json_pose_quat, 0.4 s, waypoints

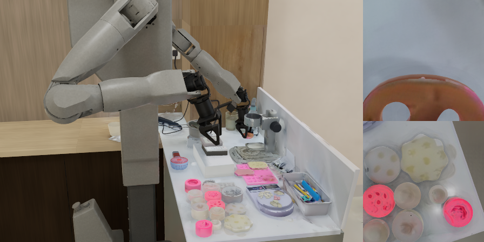R 255 -381 346, 39 -14 -91, -34 -94 0, 89. L 600 337 53, 18 -12 -98, -60 -80 -1, 69. Base. Camera -92 -1742 918, 15 93 -34, 99 -16 0
{"right": {"position": [0.255, -0.381, 0.346], "rotation": [0.036, 0.962, -0.170, 0.209], "gripper": 0.089}, "left": {"position": [0.600, 0.337, 0.053], "rotation": [0.030, 0.942, -0.316, 0.107], "gripper": 0.069}, "base": [0.000, 0.000, 0.000]}

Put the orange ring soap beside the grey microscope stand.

{"right": {"position": [0.255, -0.381, 0.347], "rotation": [0.040, 0.962, -0.169, 0.211]}, "left": {"position": [0.603, 0.334, 0.034], "gripper": 0.063}, "base": [0.000, 0.000, -0.001]}
